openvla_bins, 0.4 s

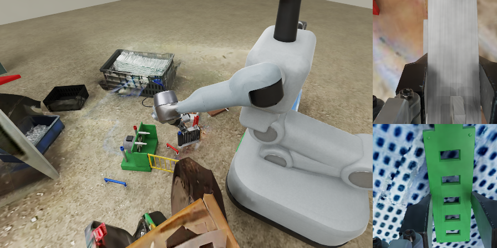R 628 -124 1610, 0 44 90, -100 2 -1, 29. L 16 53 1330, 52 43 74, 38 66 -65, 29. Camera 1090, 0 -70 -71

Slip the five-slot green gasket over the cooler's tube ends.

128 114 117 128 128 128 0 128 128 128 128 128 128 0
